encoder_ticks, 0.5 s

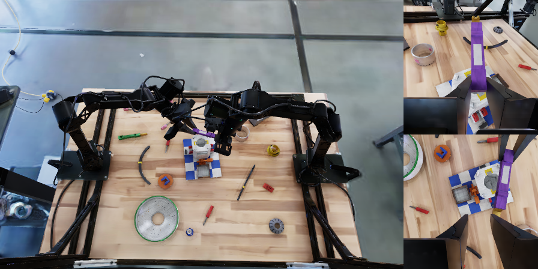R joints -7 105 106 -74 -5 5, 37 -56 233, -5 31 -95, 97 -20 -11, 24. L joints 31 99 64 -15 47 31, 101 35 166, -41 -75 -52, -91 39 15, 16. Camera -314 6 1024, 42 0 -91, 1 -100 1
1967,3238,3259,1209,1990,2108,24,2403,3175,2779,1881,2581,2402,16

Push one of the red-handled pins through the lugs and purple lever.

2005,3249,3231,1240,1975,2020,24,2403,3175,2779,1881,2581,2402,0
